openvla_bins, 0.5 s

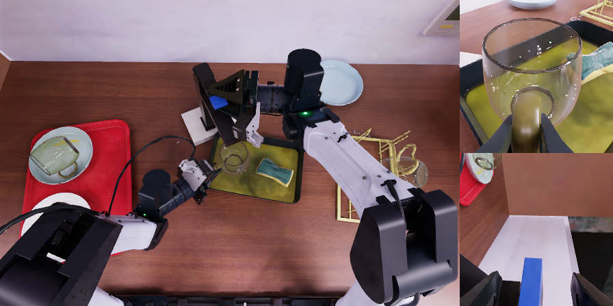R -31 -120 523, -99 -7 13, -9 -37 -92, 47. L -39 44 663, 73 -45 51, 63 73 -26, 17. Camera 707, 0 -36 -93

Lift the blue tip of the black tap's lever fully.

125 114 109 71 135 129 75 128 128 127 129 128 129 96
